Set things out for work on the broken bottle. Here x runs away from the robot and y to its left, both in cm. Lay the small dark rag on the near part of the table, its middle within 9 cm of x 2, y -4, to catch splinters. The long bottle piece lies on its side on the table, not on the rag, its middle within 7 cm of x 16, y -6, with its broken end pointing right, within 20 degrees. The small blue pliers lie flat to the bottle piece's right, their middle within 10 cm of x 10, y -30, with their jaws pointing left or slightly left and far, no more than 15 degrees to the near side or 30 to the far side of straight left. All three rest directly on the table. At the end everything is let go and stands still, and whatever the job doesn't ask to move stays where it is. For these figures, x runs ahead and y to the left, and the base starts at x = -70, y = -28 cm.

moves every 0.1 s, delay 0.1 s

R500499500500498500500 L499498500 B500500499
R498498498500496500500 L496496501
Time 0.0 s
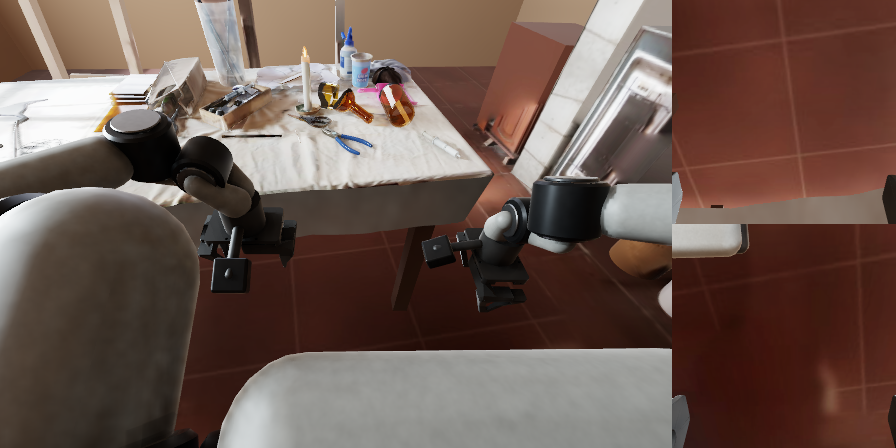C545 R562619323502600500501500600089e615530270 L467605326498600504400498499090e408542264

R496495498500492500500 L495494501500499500500
R495493496499488501500 L494493500e500479497
R494489495499484501495e496478493 L492490501501497500500e501472495
R494486494499482500495e495475492 L488488502501496501500
R496483500500481499495 L485485503501496501500
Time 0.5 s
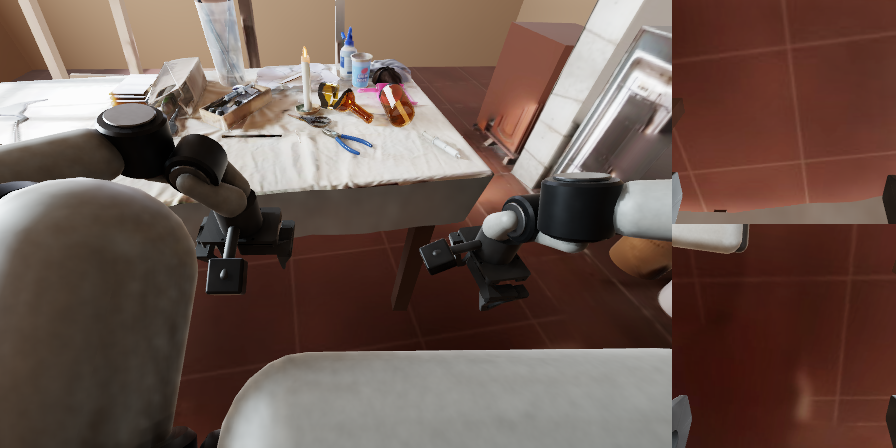C545 R559616321500600499480501598084e614525268 L465602324499600503400499497090e408535262

R496482501501480499500 L486485501500496501500
R497486495499480499500 L484482501501496501500
R497487493498480500500 L484480501501496500500
R496486495499480500494 L482479501501495501500
R497486495500480499494e495484492 L482480500500495501500
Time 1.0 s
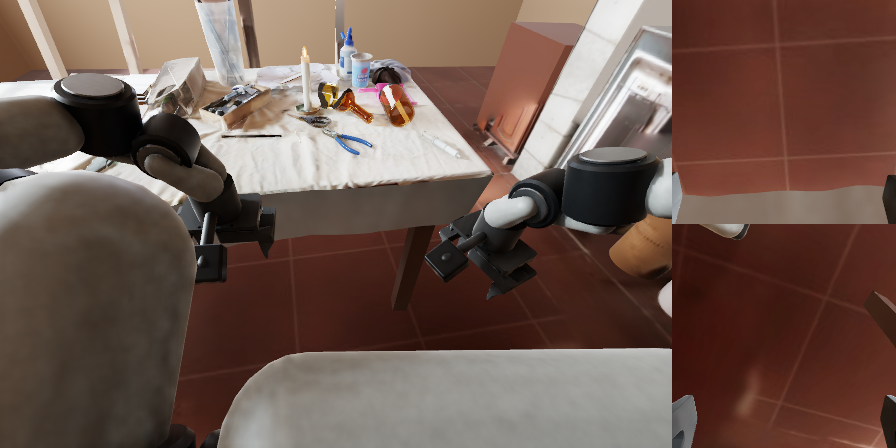C545 R556609321500600500450500586081e613518264 L460596323499600501400499491090e409524258

R496484497500480499495e494483493 L482479500501496500500
R496484499500480499500 L483479500501496500500
R494484499500479500500 L482479499500496501500
R496485497500479499500 L483480499500495500500
R498485498500480499494 L483480498500495500500
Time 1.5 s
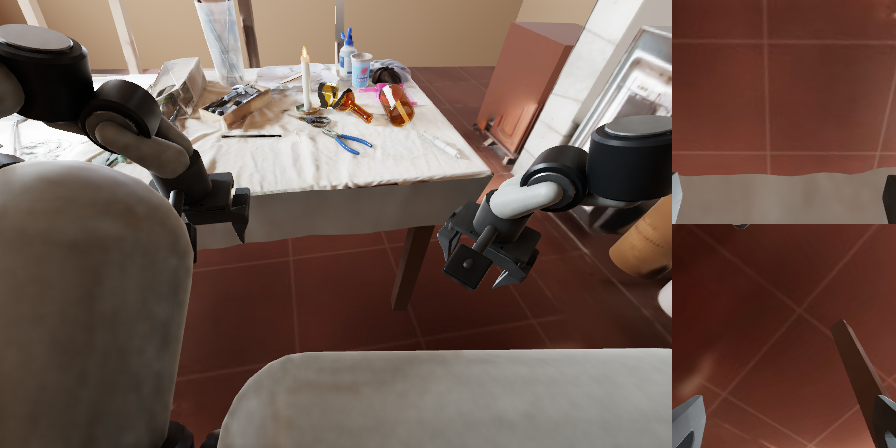C545 R552601319499600500420499560075e612513261 L452586322499600501401499483090e412512252

R497485498500480499494 L483480498500496500500e505488487
R498486498500480498494 L483480498500496500500e504491487
R498485498500480498500e495491502 L484478501501496501500
R498485498500480499500e494491503 L486477501502496500500
R495485498500480499500 L483480498501496500500
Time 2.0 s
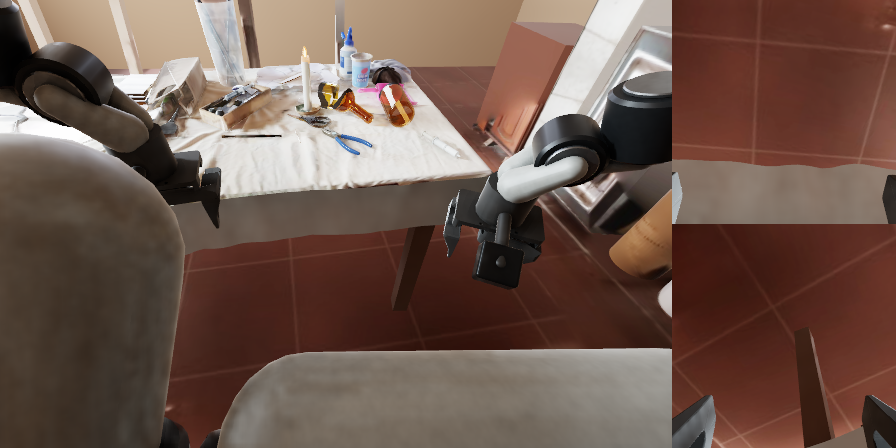C545 R552592319501600501405500530066e611510261 L446578321500600500403500476090e414506247

R492486496500479500495 L482479498500496500500
R494485498500479500495 L484480498500496500500
R496486498499480500494 L484482498500496501500
R495486499500480500500 L484482498501496501500
R494486497500480500500 L486483499501497501500
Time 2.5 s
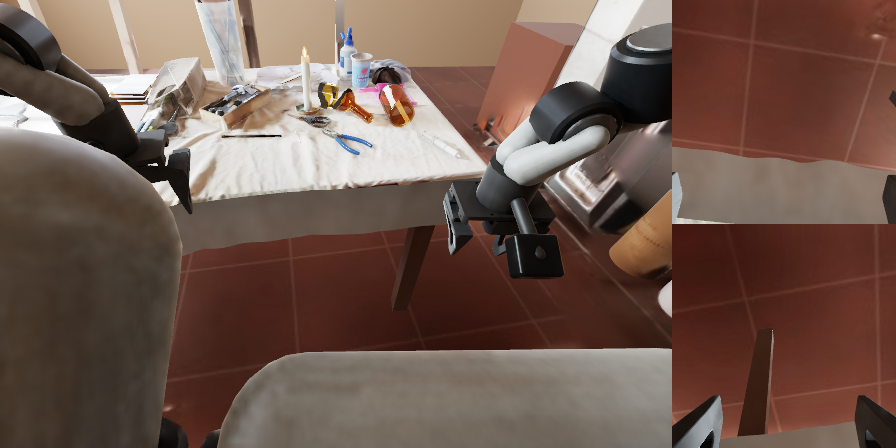C545 R548586318499600500400499499058e609508263 L440571319501600499405501470090e416503244

R494486497500480499500 L487484500501497501500
R496488499500484499500 L490487500
R497490499500486500500 L491489500
R498494499500490500495 L493490500501499501500
R499496499500494500495 L493491500
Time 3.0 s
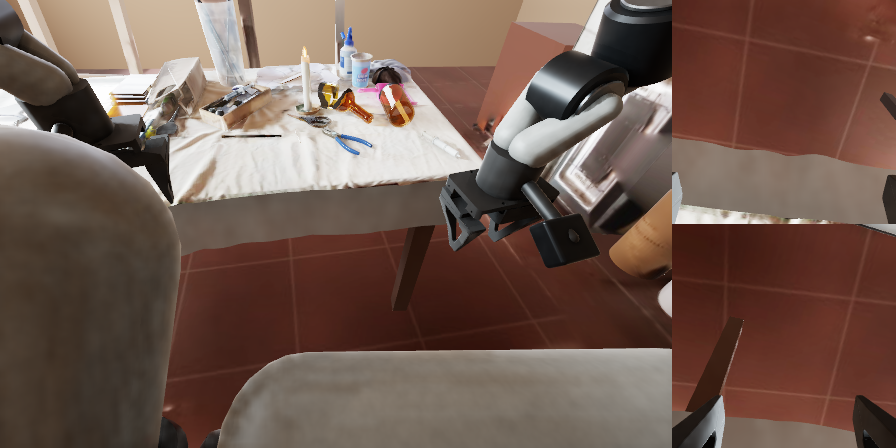C545 R546580317500600500404500471056e608508267 L436567318502600499406501466090e418500242

R499498498499497500500 L494493500
L495494501
L496495501
L497495501
L497496501
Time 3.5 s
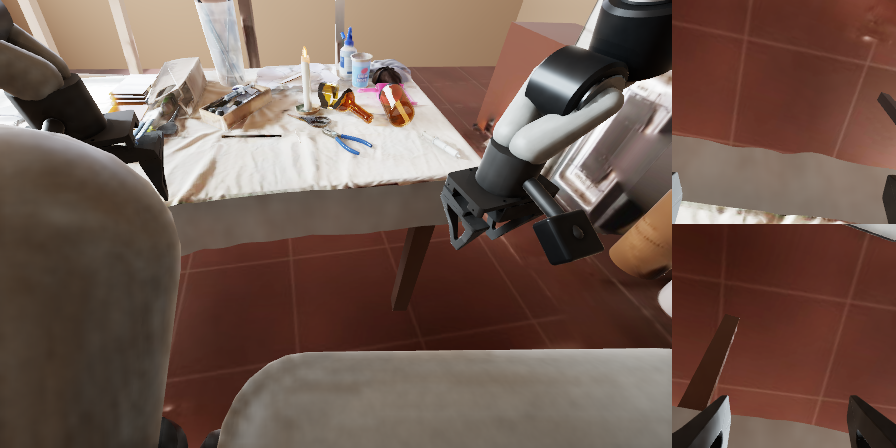C545 R546580316500600500405500468052e607508268 L435566318502600499406501466090e418500242

L497496501
L497497501
L498498500
hold
B505499503
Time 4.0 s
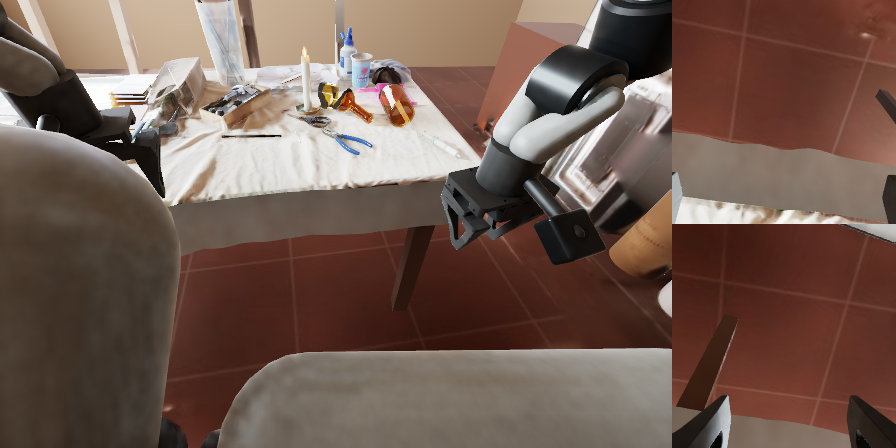C545 R546580316500600500406500467052e607508269 L435565319501600499406500466090e418500242

B510498506
B515497508
B518496509
B519496510
B520495510
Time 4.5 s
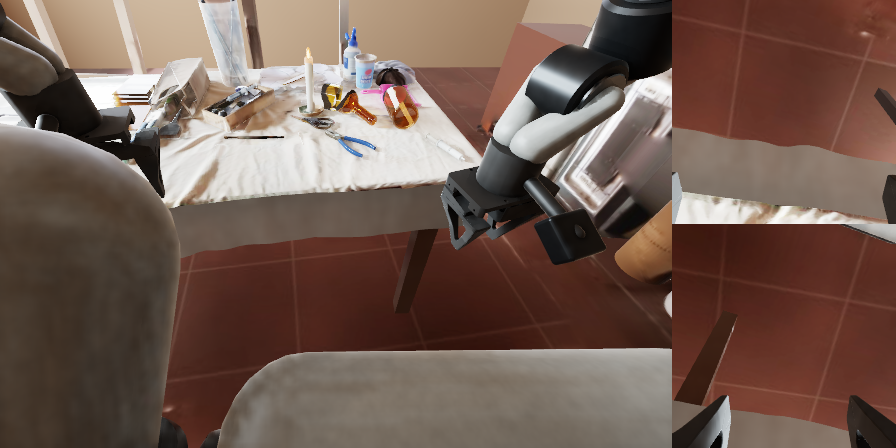C545 R546580317500600500406500467052e607508269 L434565319501600499406500465090e418500242

B520495510
B520495510
B520495510
B519496510
B519496510
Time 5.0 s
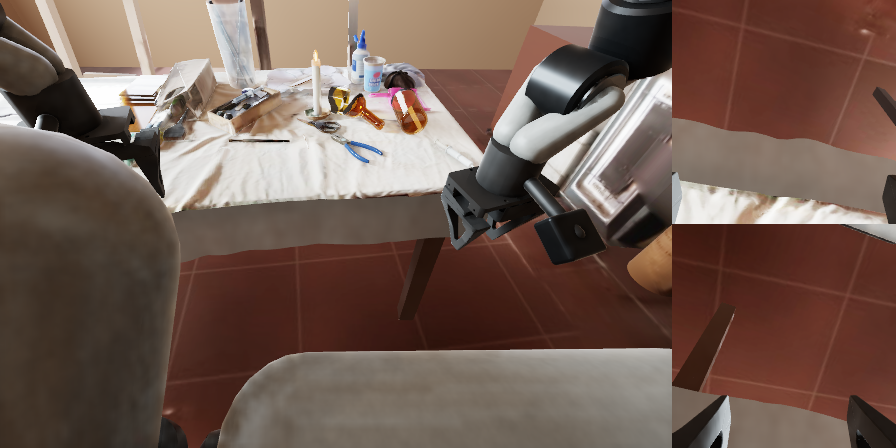C546 R544574317500600500406500466052e606502269 L432559318501600499406500465090e417494240

B519496510
B519495510
B520495510
B520495510
B520495510
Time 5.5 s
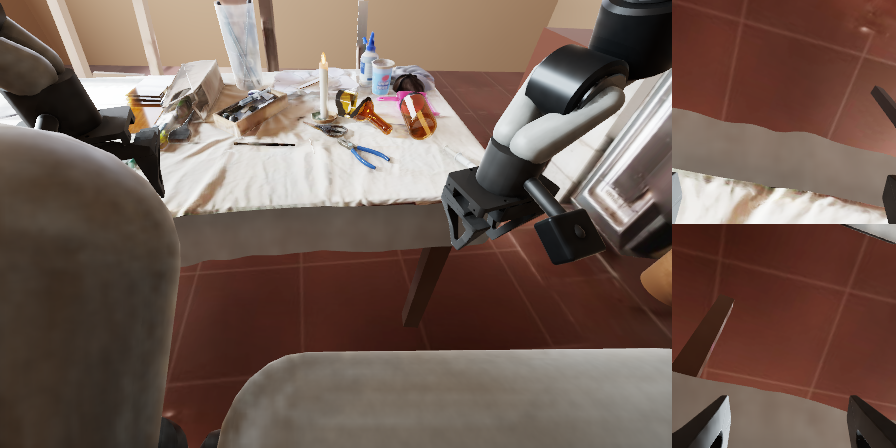C546 R547581318500600500405500467052e609509269 L436566320501600499406500466090e420501243

B520495510
B519495510
B519495510
B519495510
B519496510
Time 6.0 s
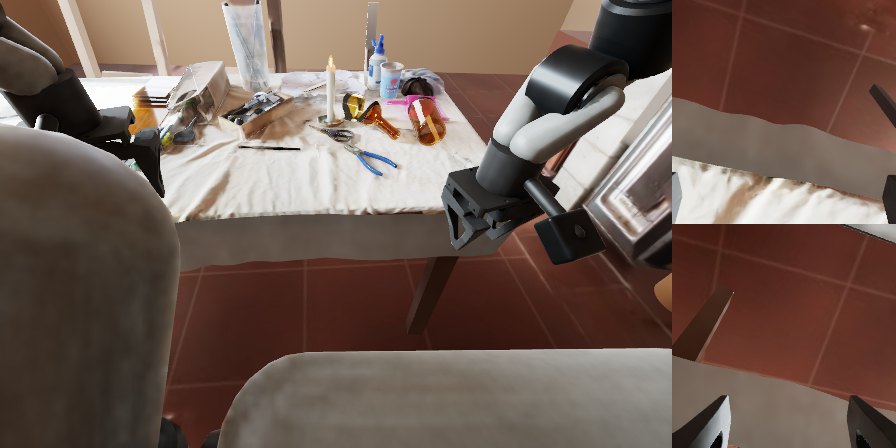C546 R545577315500600500406500466052e607506268 L433562316501600499406500465090e418497239

B520496510
B520496510
B520495510
B520495510
B519495509
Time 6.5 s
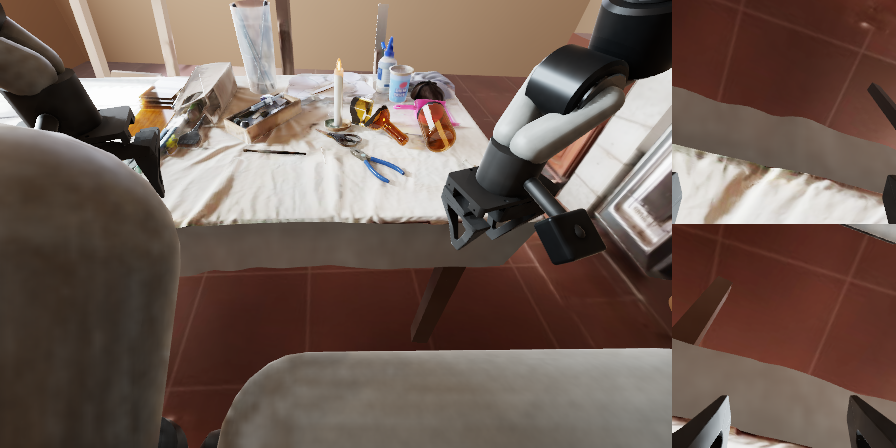C546 R545576316500600500405500467052e606504268 L433561319501600499406500466090e417496242

B519495509
B519495510
B519495510
B519495510
B520495510
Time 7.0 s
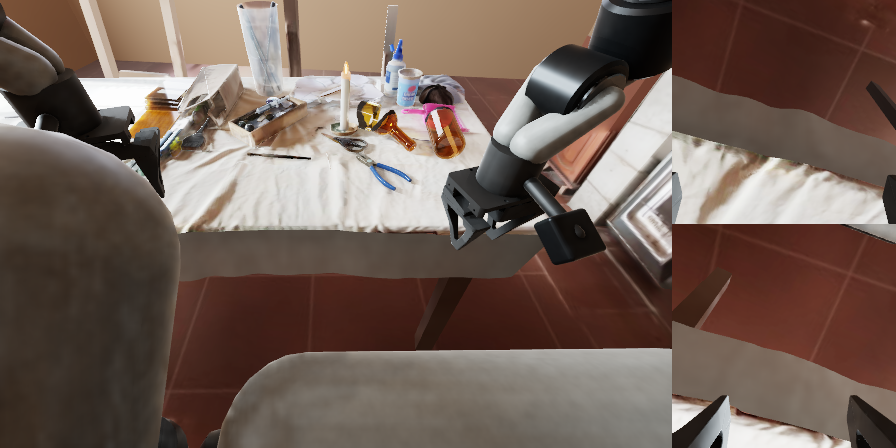C546 R544578321500600500406500466052e606506274 L432563321501600499407500464090e417498244

B520495510
B520495510
B520495510
B519495510
B519495510
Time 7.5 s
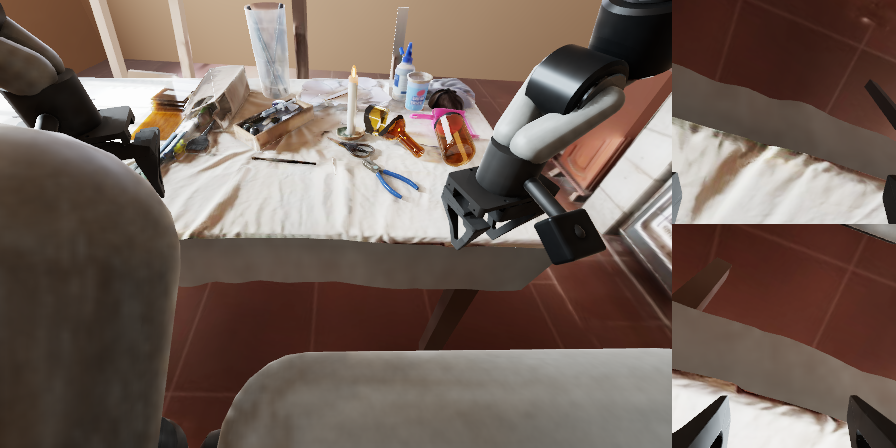C546 R544578320500600500406500467052e605507272 L432563322501600499406500466090e416498245

B519496510
B519496510
B519496510
B519496510
B519495510
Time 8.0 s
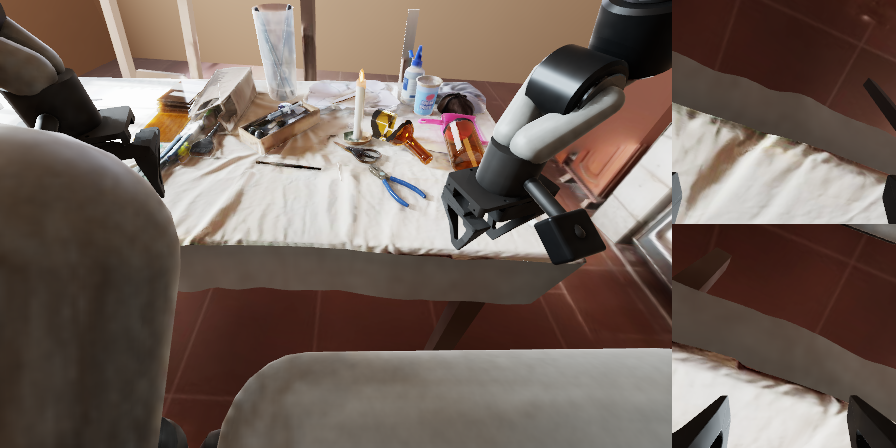C545 R547576316500600500406500467052e609504268 L436561319501600499406500466090e420496241

B520495510
B520496510
B520496510
B520496510
B519496510
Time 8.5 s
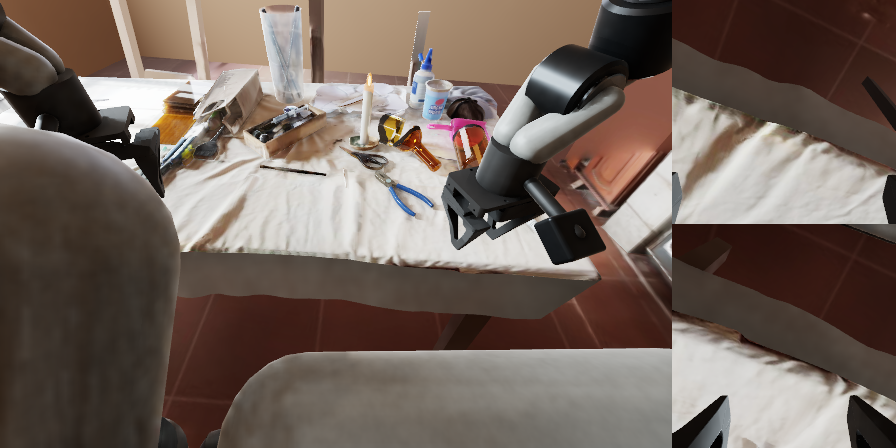C546 R545576315500600500406500466052e607504267 L433561316501600499406500465090e418496239

B519496510
B519496510
B520496510
B520496510
B520497510
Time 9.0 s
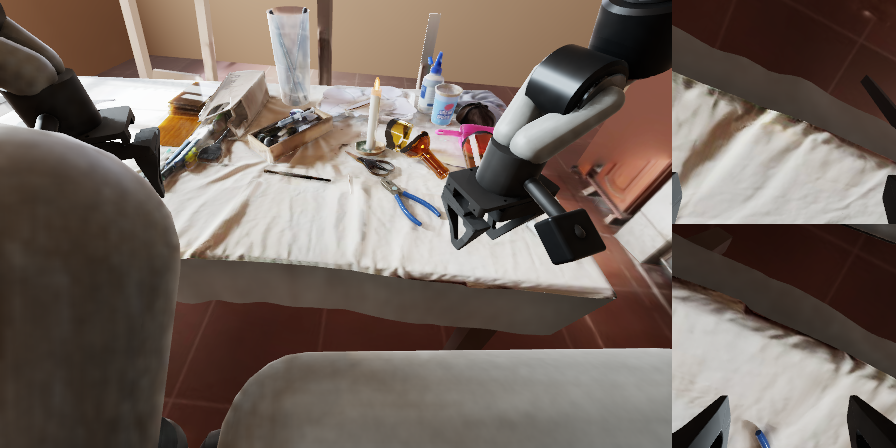C546 R546576316500600500405500468052e607504268 L435561319501600499406500466090e418496242

B520497510
B520497510
B520497510
B520497510
B520497510
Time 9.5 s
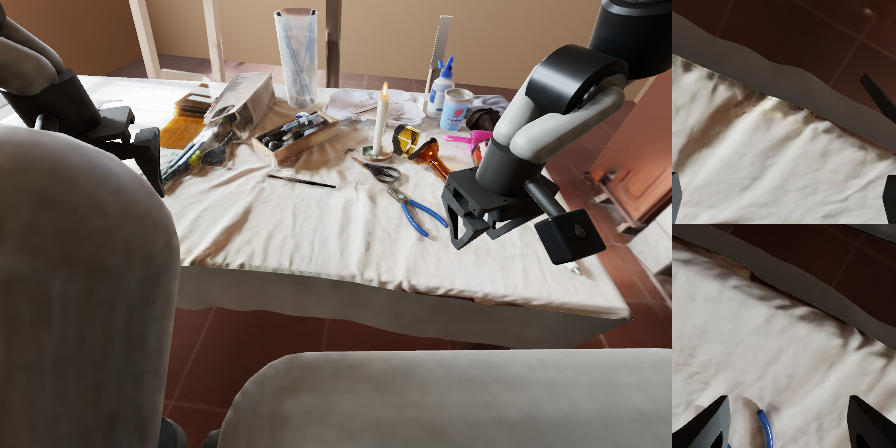C546 R546577317500600500405500467052e607505269 L435562320501600499406500466090e418497242

B520497510
B520497510
B520497510
B519497510
B519497510
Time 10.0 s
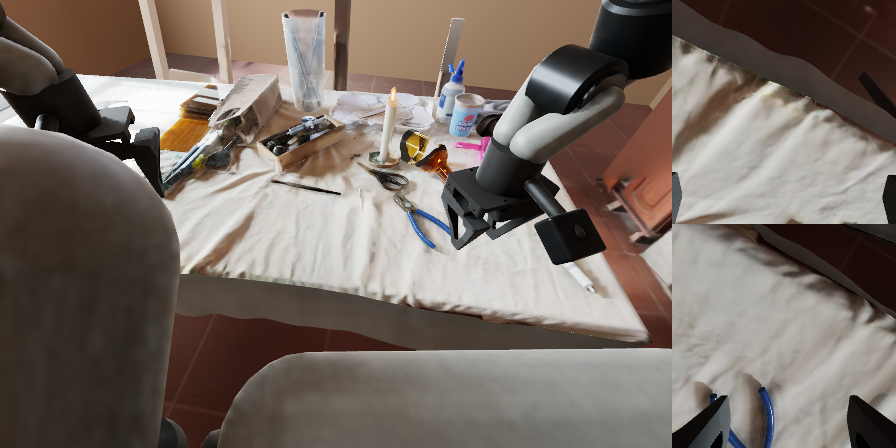C546 R545577317500600500406500467052e607505269 L434562319501600499406500465090e418497242

B519497510
B520498510
B520498510
B520497510
B520497510
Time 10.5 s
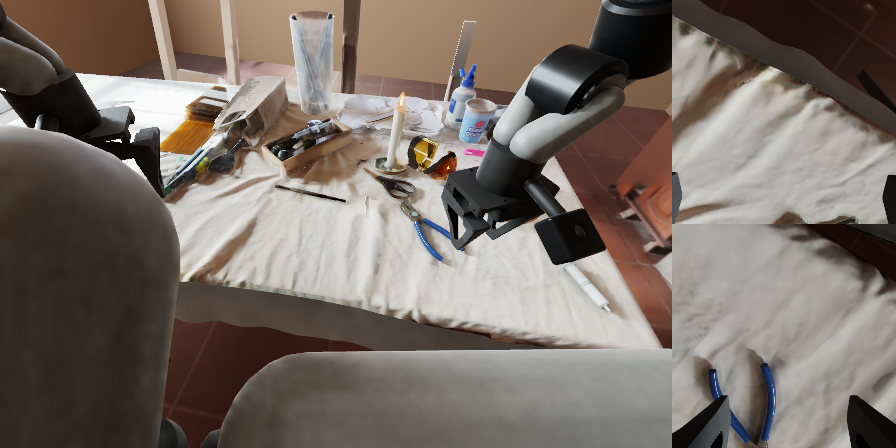C545 R548574317500600500405500468052e609503268 L436559320501600499406500466090e420494243

B520497510
B520497510
B520497510
B520497510
B520497510
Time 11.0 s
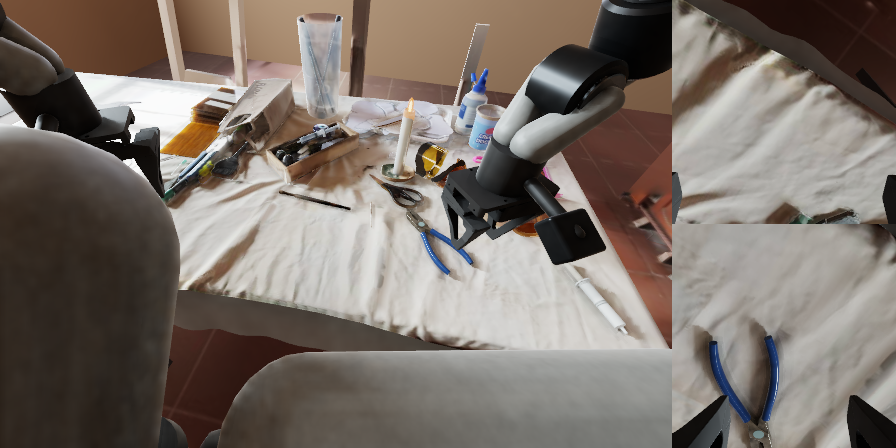C546 R545577316500600500406500467052e606505267 L433562318501600499406500466090e417497241

B520497510
B520497510
B520497510
B520497510
B520497510
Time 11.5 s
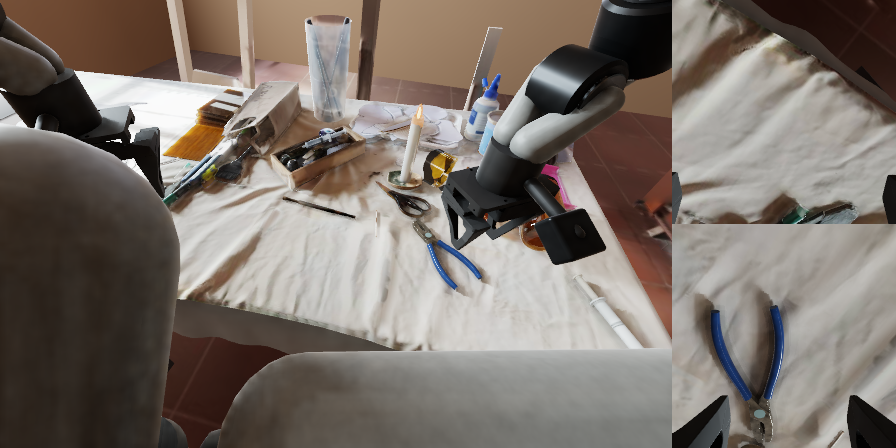C546 R546578318500600500406500467052e608506269 L435563320501600499406500466090e419498243

B520497510
B520497510
B520497510
B520497510
B520497510
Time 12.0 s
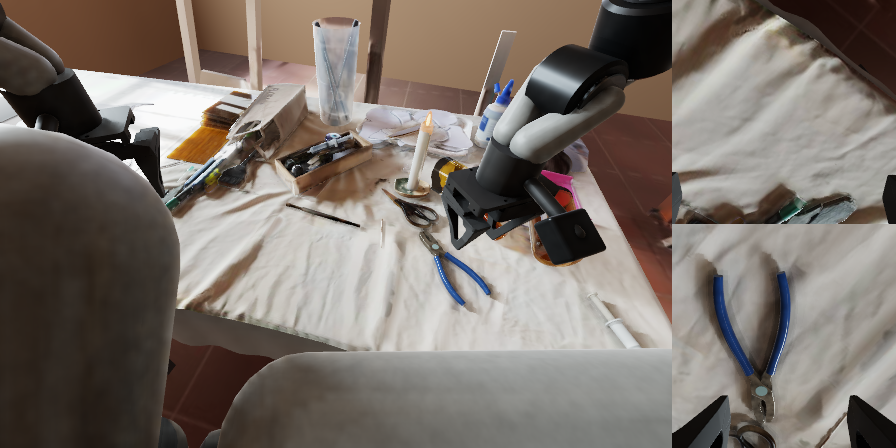C545 R547575318500600500406500467052e608503270 L436560320501600499406500466090e419495243

B520497510
B520497510
B519497510
B519497510
B519497510
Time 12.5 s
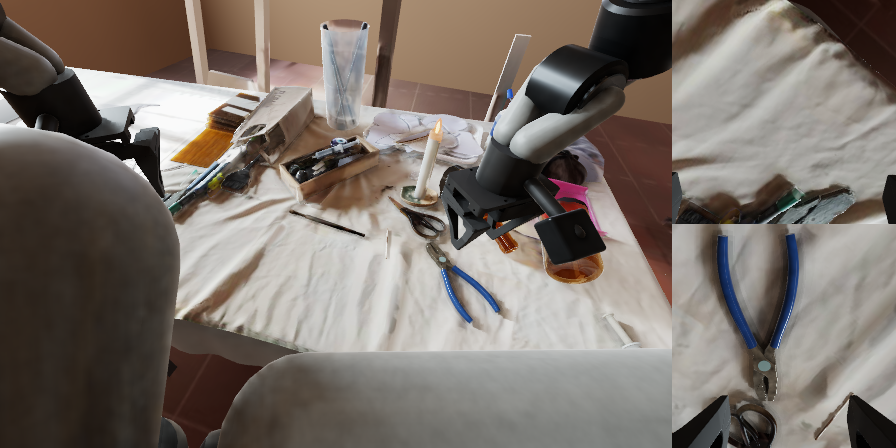C546 R544577316500600500405500469052e605506267 L433562321501600499405500468090e415497244

B520497510
B520497510
B520497509
B515497507
B510498504
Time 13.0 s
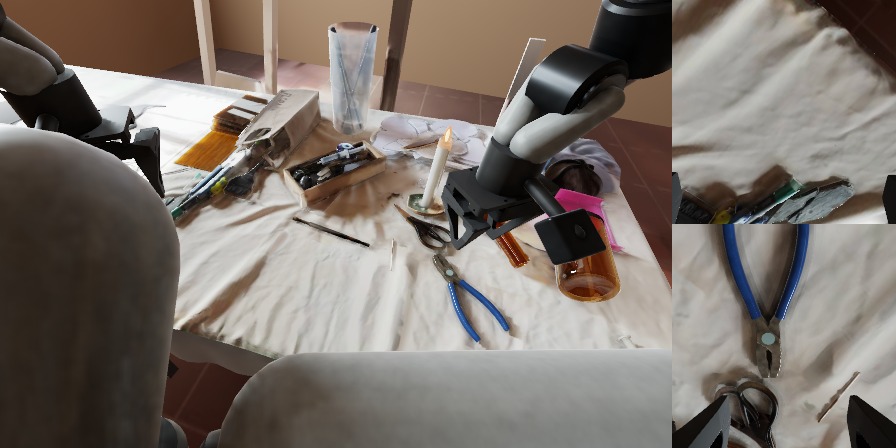C547 R546578317500600500405500469052e606507267 L435563322501600499405500468090e417498245

B506499501
hold
hold
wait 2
R501506501
R501511502
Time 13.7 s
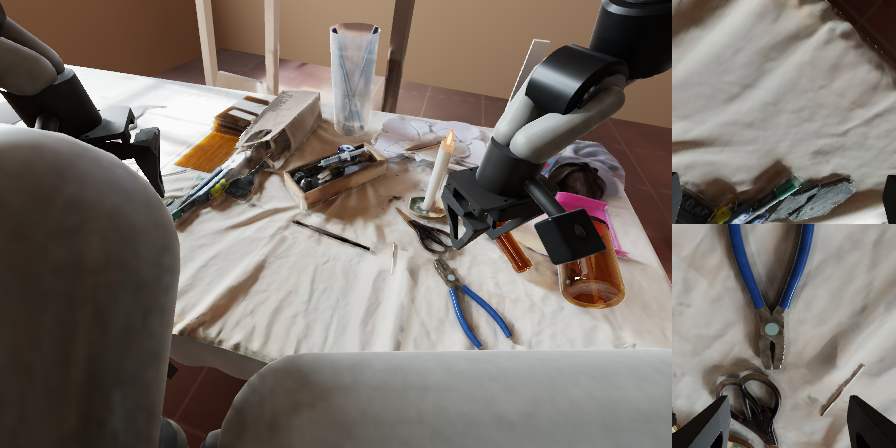C545 R551573317500600500406500466052e613502269 L439558318501600499406500465090e424493240

R502522503
R501529502
R500523500500501501500
R497518499
R498517499
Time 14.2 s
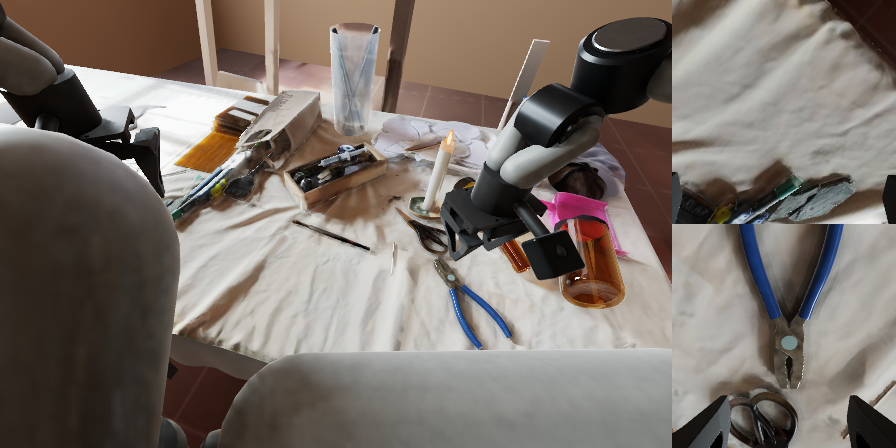C545 R553583319501600502406502467052e614506272 L439558318501600499406500465090e424493240

R499516499
R498514497
R497511498
R497509498
R496508498
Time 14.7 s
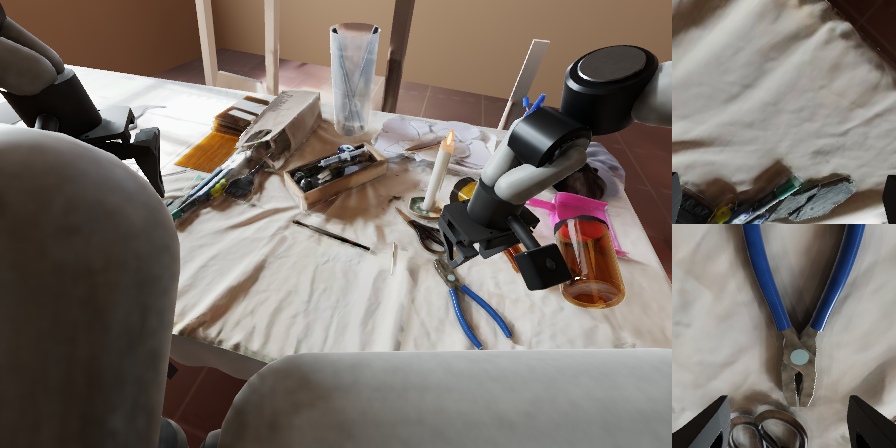C545 R554589320501600502405502468052e615509273 L439558318501600499406500465090e424493240

R497507498
R497507498
R497507498
R497507498
R497505498
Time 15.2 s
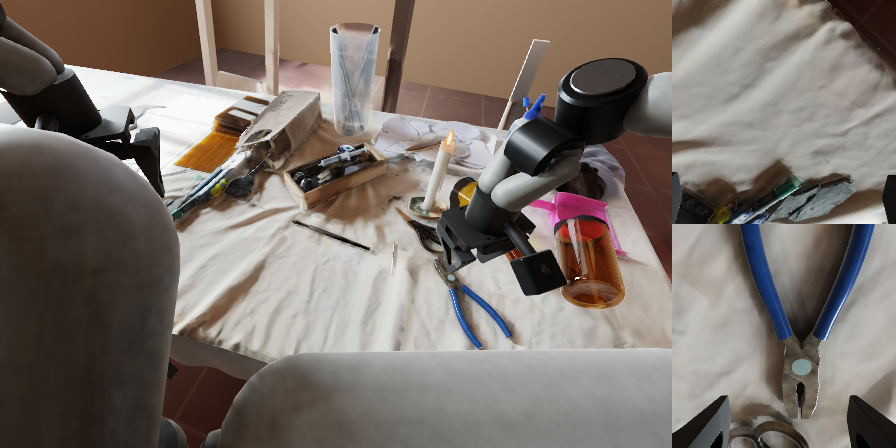C545 R554592320501600502405502467052e615510273 L439558318501600499406500465090e424493240

R497502498
R497501498
R497501498
R497501498
R497501498
R497501499
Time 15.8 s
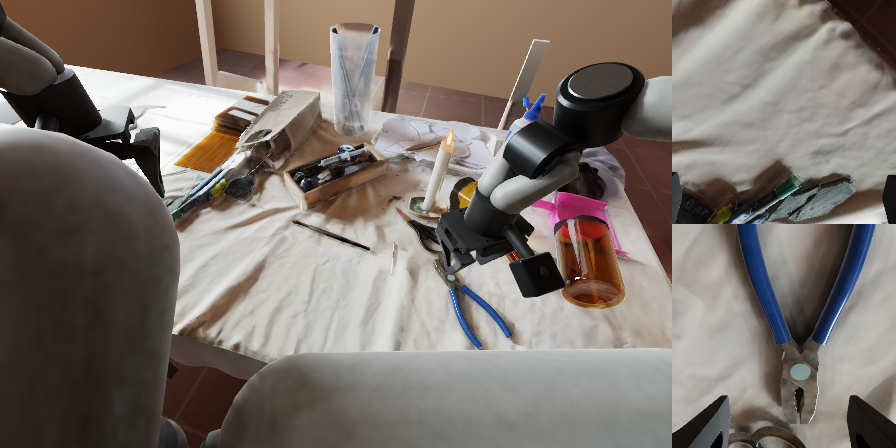C545 R554592320501600502405501467052e615511274 L439558318501600499406500465090e424493240

R498501499
hold
hold
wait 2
R499502500
R499504499500501500500
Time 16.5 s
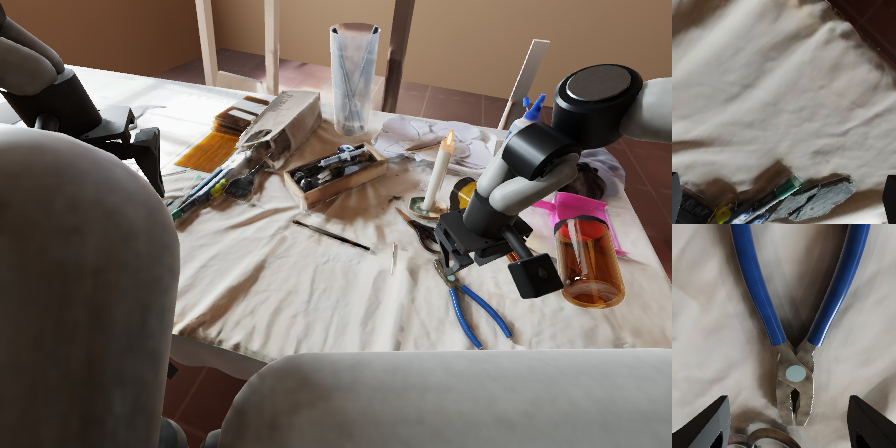C545 R554593320500600502405501467052e615511274 L439558318501600499406500465090e424493240

R499505499
R499504499
R499504500
R498505499
R498506498499500501500
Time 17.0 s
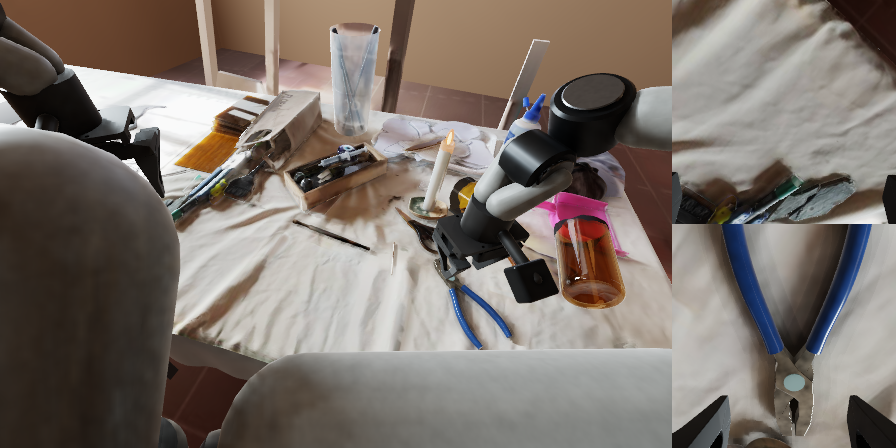C545 R553595320500600501405501468052e615512274 L439558318501600499406500465090e424493240

R498505498
R499505500
R499505501
R500506500
R500504500
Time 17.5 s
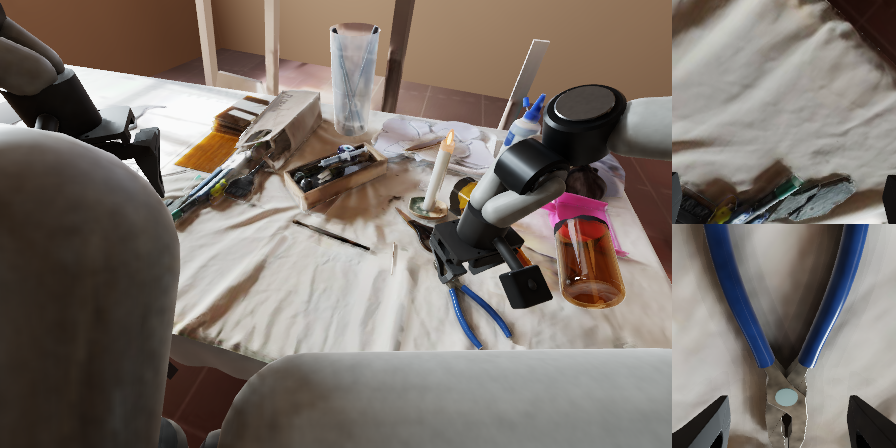C545 R553598319499600501405500468052e615513275 L439558318501600499406500465090e424493240

R500504500
R500505501
R500506500
R500504500
R500503501
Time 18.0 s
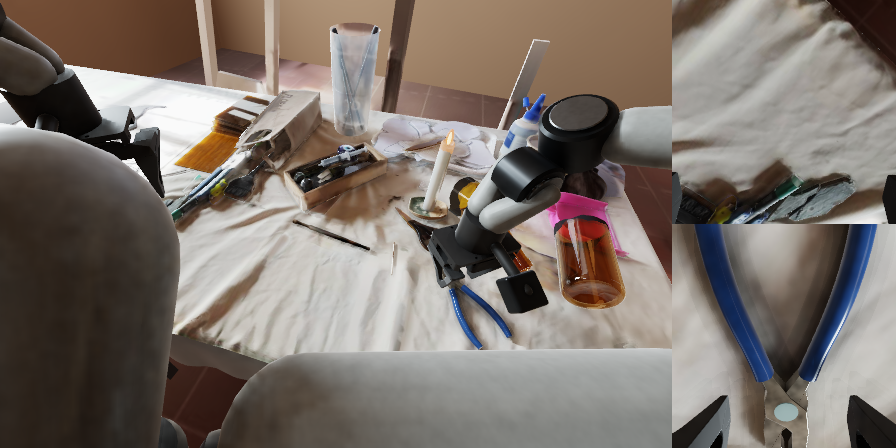C545 R553600319499600501405500468052e615515276 L439558318501600499406500465090e424493240

R500504501
R501506501
R501504501
R501504501
R501505501
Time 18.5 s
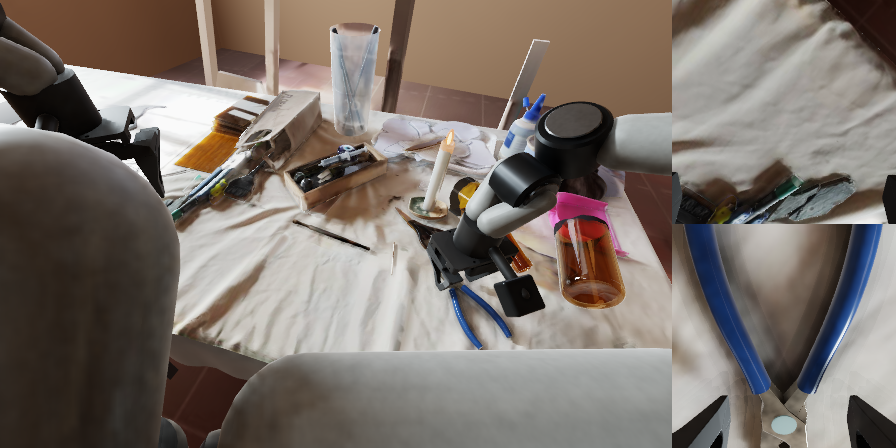C545 R552602319499600501405500468052e615516276 L439558318501600499406500465090e424493240

R501506501
R500504501
R501504501
R501505502
R501506501
